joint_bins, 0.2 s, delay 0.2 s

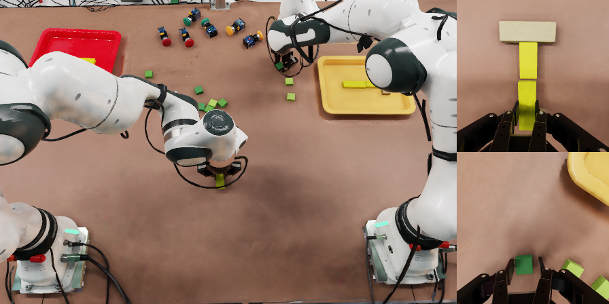R joints 25 45 -1 -89 2 137 83, 636 -226 15, 0 0 -100, -85 -52 0, 44. L joints -56 25 -14 -127 15 149 -82, 181 17 26, 0 0 -100, 2 -100 0, 27. Camera -179 -14 1016, 41 0 -91, -2 -100 -1

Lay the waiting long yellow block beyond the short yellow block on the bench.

128 128 128 128 128 127 128 116 128 128 128 128 128 128 128 128
